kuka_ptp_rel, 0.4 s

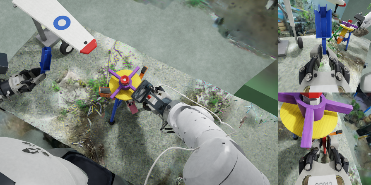R joints -153 72 97 -96 -5 -10 -42, 456 -72 115, 26 83 -50, 96 -18 21, 13. L joints 127 -38 -80 -103 47 -25 35, 341 268 122, 80 -60 5, -59 -76 28, 12. Camera 176 -213 956, 30 17 -94, 48 -88 0

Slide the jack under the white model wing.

R: PTP_REL {A1 1.01, A2 -1.84, A3 6.25, A4 -12.53, A5 12.65, A6 16.76, A7 8.98}
R: GRIP(0.0)
L: GRIP(0.0)
